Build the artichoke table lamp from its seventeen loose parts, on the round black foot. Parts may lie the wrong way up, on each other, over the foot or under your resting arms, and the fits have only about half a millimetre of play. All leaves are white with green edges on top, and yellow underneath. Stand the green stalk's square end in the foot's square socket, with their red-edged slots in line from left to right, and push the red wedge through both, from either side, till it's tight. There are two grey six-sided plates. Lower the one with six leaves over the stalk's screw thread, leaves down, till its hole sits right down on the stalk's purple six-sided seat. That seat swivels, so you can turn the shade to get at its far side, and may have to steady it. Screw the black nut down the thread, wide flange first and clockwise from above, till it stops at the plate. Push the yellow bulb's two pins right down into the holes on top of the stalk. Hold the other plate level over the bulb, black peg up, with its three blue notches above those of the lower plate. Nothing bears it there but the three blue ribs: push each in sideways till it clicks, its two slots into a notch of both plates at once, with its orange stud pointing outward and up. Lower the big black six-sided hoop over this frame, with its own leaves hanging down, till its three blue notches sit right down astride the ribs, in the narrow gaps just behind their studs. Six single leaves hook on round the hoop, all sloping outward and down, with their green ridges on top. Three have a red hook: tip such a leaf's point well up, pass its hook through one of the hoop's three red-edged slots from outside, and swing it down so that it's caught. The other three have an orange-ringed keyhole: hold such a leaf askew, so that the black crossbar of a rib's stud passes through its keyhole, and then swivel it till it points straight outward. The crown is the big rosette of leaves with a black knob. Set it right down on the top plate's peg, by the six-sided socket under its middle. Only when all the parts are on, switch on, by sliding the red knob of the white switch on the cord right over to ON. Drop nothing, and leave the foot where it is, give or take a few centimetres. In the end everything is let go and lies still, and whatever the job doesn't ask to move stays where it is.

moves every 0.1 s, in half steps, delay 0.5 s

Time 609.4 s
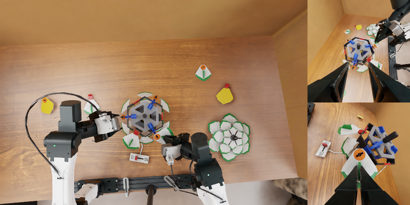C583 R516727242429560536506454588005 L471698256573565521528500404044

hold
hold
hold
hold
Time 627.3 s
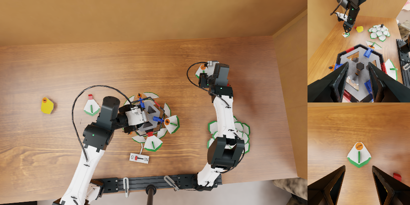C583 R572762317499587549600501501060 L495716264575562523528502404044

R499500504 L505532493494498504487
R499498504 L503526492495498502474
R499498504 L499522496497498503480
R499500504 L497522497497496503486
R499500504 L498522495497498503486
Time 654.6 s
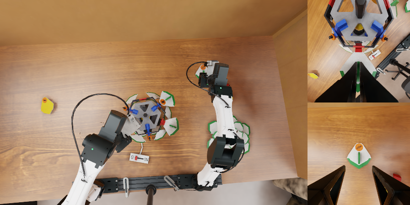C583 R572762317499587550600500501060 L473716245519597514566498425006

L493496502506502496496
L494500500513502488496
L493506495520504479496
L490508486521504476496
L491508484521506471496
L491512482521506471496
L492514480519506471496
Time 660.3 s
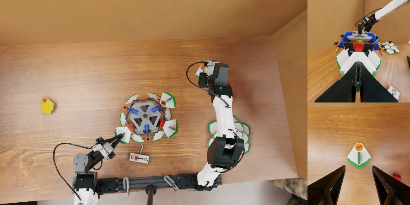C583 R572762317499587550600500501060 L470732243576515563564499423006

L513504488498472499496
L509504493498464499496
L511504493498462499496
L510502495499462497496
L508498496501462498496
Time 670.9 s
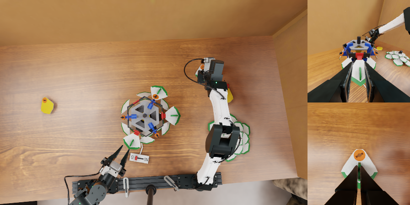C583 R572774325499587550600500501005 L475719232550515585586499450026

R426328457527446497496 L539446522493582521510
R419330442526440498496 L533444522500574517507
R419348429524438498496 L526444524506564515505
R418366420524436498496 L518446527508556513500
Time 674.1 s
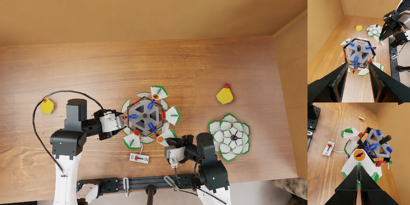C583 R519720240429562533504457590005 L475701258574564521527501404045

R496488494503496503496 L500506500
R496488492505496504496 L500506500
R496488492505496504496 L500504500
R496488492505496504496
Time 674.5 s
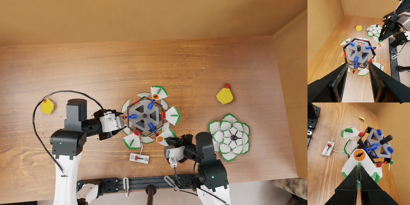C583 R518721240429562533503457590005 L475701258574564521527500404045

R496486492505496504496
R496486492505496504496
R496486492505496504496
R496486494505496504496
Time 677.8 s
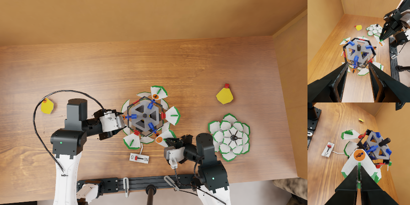C583 R518720240427560533503454589005 L475702258574564521527500404045

R497524508494502500496
R498522506494502500496
R497516501492502499496
R498512499492502499496
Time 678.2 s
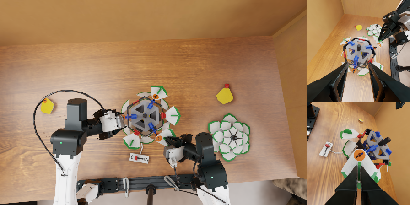C583 R518721241427559534503453588005 L475702258574564521527500404045

R497510501494502500496
R499510502494502500496
R499510502494502500496
R500510500494502500496
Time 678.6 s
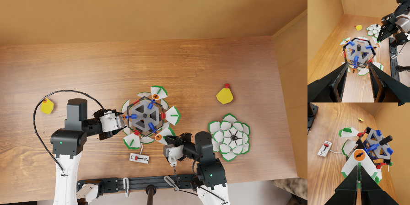C583 R517723242427559534503453588005 L475702258574564521527500404045

R500510500494502500496
R499510502494502500496
R499510502494502500496
R500510500494502500496
R500510500494502500496
R499510502494502500496
R499510502494502500496
R500510500494502500496
R498510499494502500496
R499510502494502500496
R500510500494502500496
R500510500494502500496
R499510502494502500496
R499510502494502500496
R498510499494502500496
R500510500494502500496
R499510502494502500496
R499510502494502498496
R497512501494500498496
R497514501494500498496
R496516501492500497496
R496518499492500497496
R498516499494500498496
R500514500
R499512502
R499512502
R499512502
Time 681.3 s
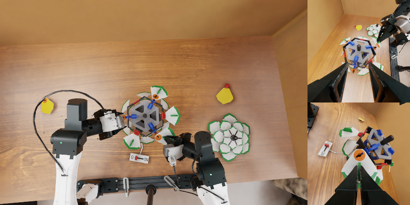C583 R517724241427560533503454589005 L475702258574564521527500404045

R500512500
R500510500
R499510502
R499510502
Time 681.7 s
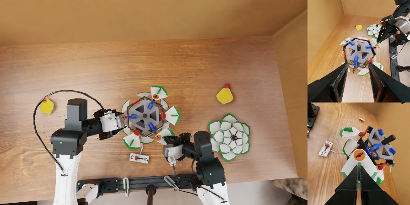C583 R517724241427560533503454589005 L475702258574564521527500404045

R499510502
R499510502
R499510502
R500508500
R500506500
R500504500
R500504500
R500504500
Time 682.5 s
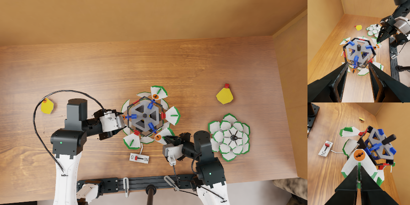C583 R517725242427560532502455589005 L475702258574564521527500404045

R502504501
R502504501
R502504501
R502504501
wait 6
R501500504
R502500507503502499496
R502500507
R501498503
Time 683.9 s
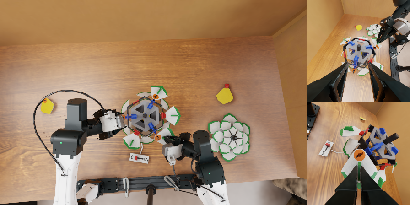C583 R517725241427561532502456590005 L475702258574564521527500404045

R501502503
R501504504
R499506504
R498508506
R498510506
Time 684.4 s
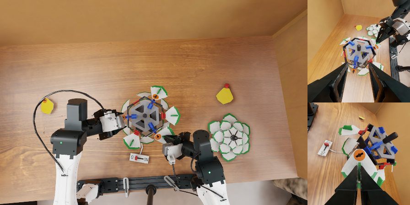C583 R517726242428561533503455589005 L475702258574564521527500404045

R500510506498500499496
R501510504
R499508504
R501504504
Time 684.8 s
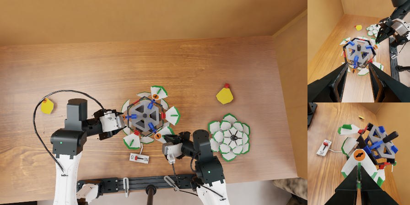C583 R517726243428561533503455589005 L475702258574564521527500404045

R501504503
R501504503
R501504503
R501504503
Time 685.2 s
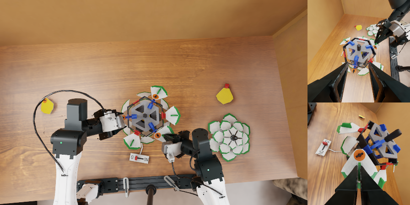C583 R516728244428561533503455589005 L475702258574564521527500404045

R501504503
R501504503
R501504503
R501504503
R504504501
R504504501
R504504501
R504504501
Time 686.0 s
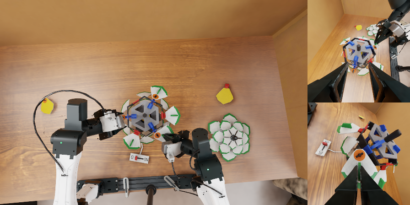C583 R516728244427561533503455589005 L475702258574564521527500404045

R504504501
R504504501
R504504501
R502504501
R502504501
hold
R500504500497506501496
R501504498497512503496
R500504494493520508496
R500504494490526511496
R501504492486534516496
R501502492483538517496
R501502490480542521496
R501500492480544521496
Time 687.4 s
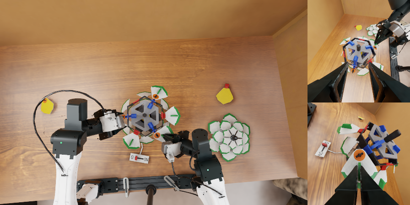C583 R516728243427559535507456589005 L475702258574564521527500404046

R501498492479544523496
R500498494479544524496
R499496496481544525496
R499496496481544525496
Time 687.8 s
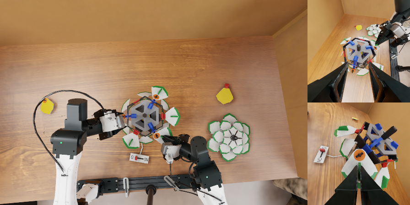C583 R515729242428554543524460589005 L475702258574564521527500404045

R501494496483546526496
R503494499483548526496
R504494499483548526496
R506492502484550526496
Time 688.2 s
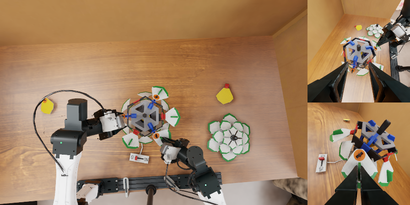C583 R514729240432551552541469585005 L475702258574564521527500404046

R505492504484548526496
R507492505484548526496
R509490505487544525496
R509486505491540525496
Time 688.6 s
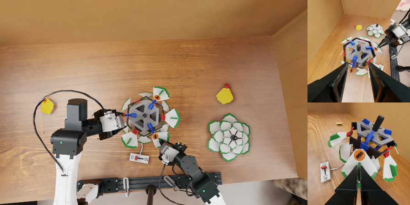C583 R513730238438549561562482577005 L475702258574564521527500404046

R508486507493532521496
R506486506496526518496
R504486506498518512496
R503486503499512508496
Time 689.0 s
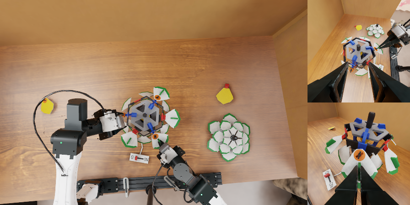C583 R512730236447548570577494564005 L475702258574564521527500404046

R503486503500508506496
R501486503501504504496
R499486502
R497486501
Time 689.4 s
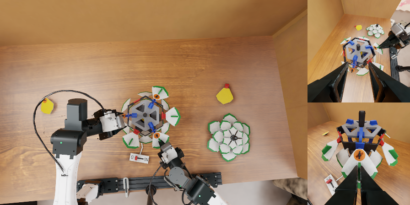C583 R512730237453547574585501553005 L475702258574564521527500404046

R497486501
R497486501
R497486501
R497486501
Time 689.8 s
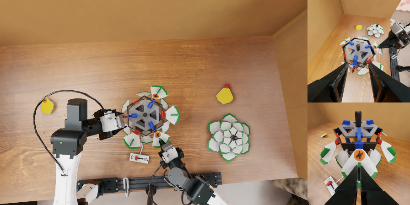C583 R513730237454547575586502551005 L475702258574564521527500404046

R497486501
R498486499
R498486499
R498488499
R498488499
R498488499
R498488499
R498488499
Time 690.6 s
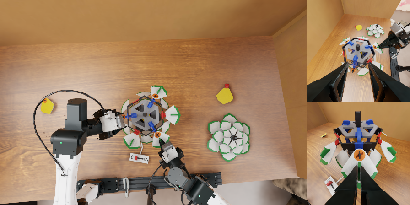C583 R513730237454547575586502551005 L475702258574564521527500404046

R498488499
R498488499
R498488499
R498488499
R497490501
R498494499
R498496499
R505496504502492501496
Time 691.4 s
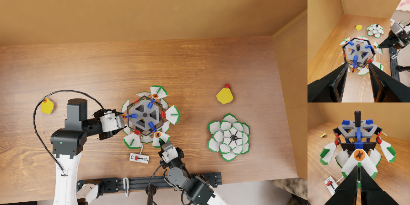C583 R513730237455548575586502550005 L475702258574564521527500404046

R512496508503484499496
R517498512503472499496
R519498513505464498496
R519500513506456496496
R516500514508452494496
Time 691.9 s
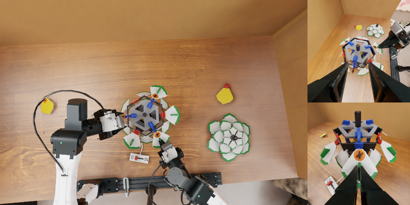C583 R513730237455548575586502551005 L475702258574564521527500404046

R514500515510448495496
R512496515512446496496
R509490518513444498496
R509490518513442498496
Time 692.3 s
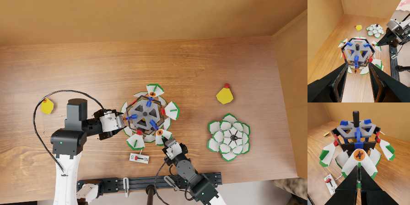C583 R516730240448549570581504558005 L475702258574564521527500404046

R507490517515444501496
R507492517515446501496
R506496515514448503496
R505494517516450503496
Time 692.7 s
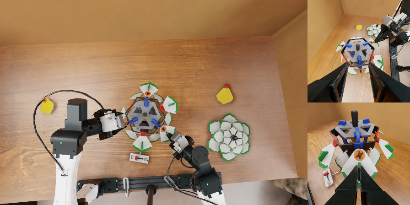C583 R522730246434549557567504574005 L475702258574564521527500404046

R503494516517454506496
R503494516517458506496
R501492515516462508496
R502492518516466508496
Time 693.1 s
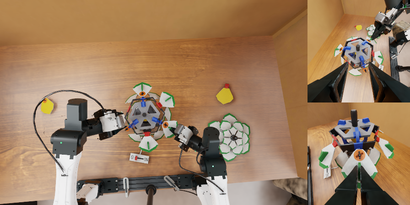C583 R525730252424551541549504587005 L475702258574564521527500404046

R500492511514474509496
R499494504514484509496
R497492497511490510522
R498494495505494510522
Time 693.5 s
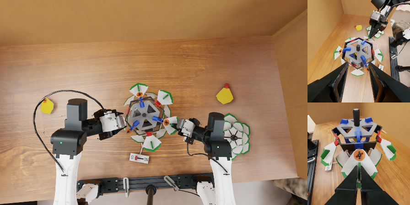C583 R526730256418551527534504594005 L475702258574564521527500404046

R498494495502496511515
R498494495502496511500
R498494495500496511500
R498494495500498511500
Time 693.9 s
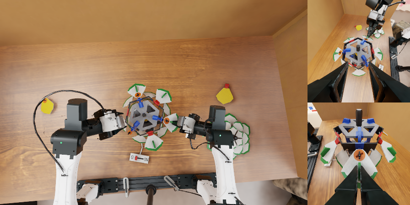C583 R526730258416551520523500597008 L475702258574564521527500404046

R498496495500498511500
R498496495498498512500
R498496495498498512500
R498496495499498510500
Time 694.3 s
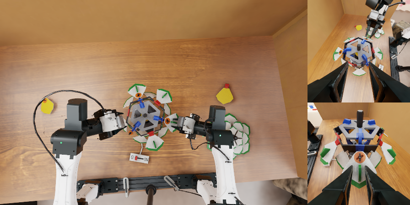C583 R526729258416550520522498598026 L475702258574564521527500404046

R509492493499498510500
R518486489499498510500
R533478490502498511500
R539474492505498510500
R535476495509496511500
R528478497511496510500
R522482497511496510500
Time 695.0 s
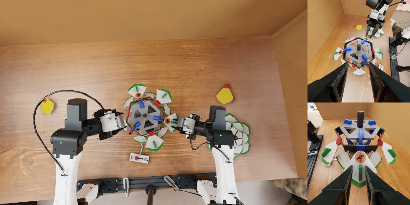C583 R527729257416551519522499598026 L475702258574564521527500404046

R520482498509496510500
R517484500507498511500
R515486501507498511500
R515488499507500511500
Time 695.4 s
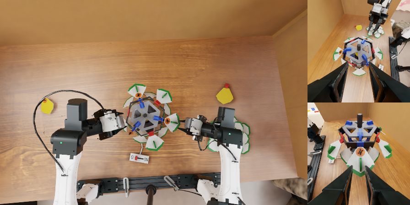C583 R534726256416551519523501597026 L475702258574564521527500404046

R515486499505500510500
R513488500504500512500
R508492503504500512500
R503494503504500512500
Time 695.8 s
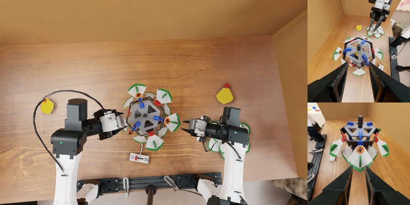C583 R536724255416551519521499598026 L475702258574564521527500404046

R501494503502502511500
R499494502502502511500
R499494502500502511500
R499494502500502511500
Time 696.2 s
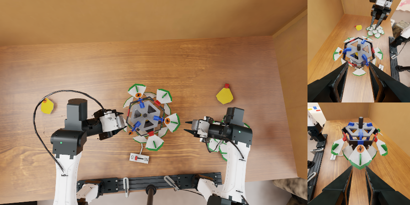C583 R539723255416551519521498598026 L475702258574564521527500404046

R499494502502502511500
R499494502500502513500
R499494502500502513500
R499494502500504513500
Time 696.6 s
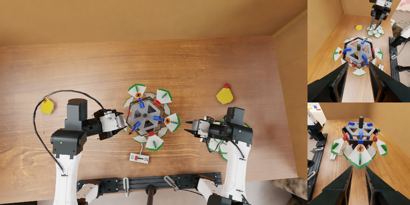C583 R539723255416551518520497598026 L475702258574564521527500404046

R499494502500504513500
R500494500500504513500
R500494500500502513500
R500494500500504513500
R499494502500504513500
R499494502500504513500
R499494502500504513500
R500494500500504513500
R500494500500504513500
R500494500500504513500
R499494502500504513500
R500494500500504513500
R500494500500504513500
R500494500500504513500
R500494500500504513500
R516502516496518505500 L511510504
R533512533490532499500 L523520506500498500500
R551526543478550490506 L540536507497494501500
R563538543467564484506 L549546504496490501500
R571546546460576482507 L550546503493488502500
R577554546454582480505 L546544501491486501500
R574556538455578482512 L539540505491488501500
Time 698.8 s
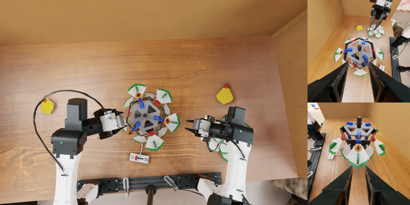C583 R541723257417551523523495597026 L475702259574563522527502404046

R569554533459572484510 L532536505493488502500
R575558541460576480505 L524528504493490502500
R581564554462580476500 L520528505495492502500
R578560557464576475511 L515524505495494502500
